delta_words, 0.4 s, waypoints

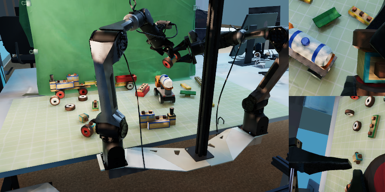R 147 215 1078, -92 35 16, 38 86 33, 51. L 102 198 1041, 53 71 47, 66 2 -75, 52. Camera 499, 0 36 93, 100 0 0

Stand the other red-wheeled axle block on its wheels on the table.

R up 1 tipaway 0 close 12 L right 19 down 22 away 15 tipaway 4 ccw 1 tipleft 4 open 1
